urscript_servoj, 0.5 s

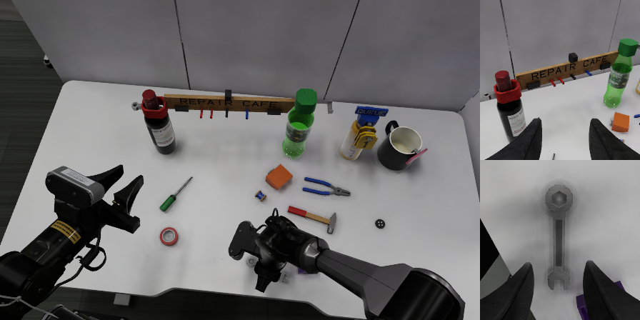R joints 54 108 -59 -2 48 -18, 190 -52 63, 0 0 -100, 95 -31 0, 36. L joints -21 37 -36 -4 22 4, 243 217 343, 88 -34 -34, -36 -93 1, 36. Camera -4 -7 938, 46 5 -89, 12 -99 0
servoj([0.9469, 1.8827, -1.0345, -0.0266, 0.8450, -0.3180]) # right
rq_move(163) # right
servoj([-0.3623, 0.6531, -0.6254, -0.0662, 0.3765, 0.0646]) # left
rq_move(163) # left

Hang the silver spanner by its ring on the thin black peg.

servoj([0.9450, 1.9718, -0.9851, -0.0291, 0.7054, -0.3125]) # right
rq_move(165) # right
